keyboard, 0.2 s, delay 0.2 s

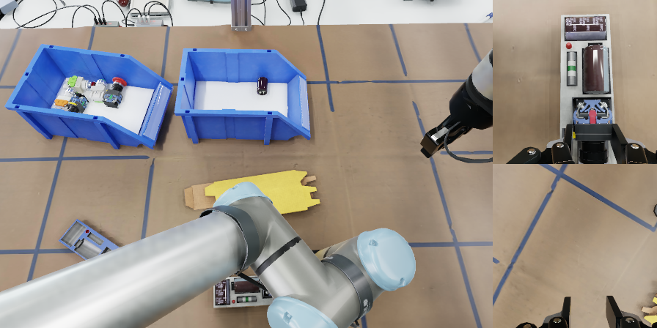R 355 544 303, 0 100 -1, -86 -1 -52, 36. L 73 720 73, -35 94 -2, -4 1 100, 39. Camera 771, 0 90 44, 100 0 0

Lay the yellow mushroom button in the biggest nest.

L> f2 x17
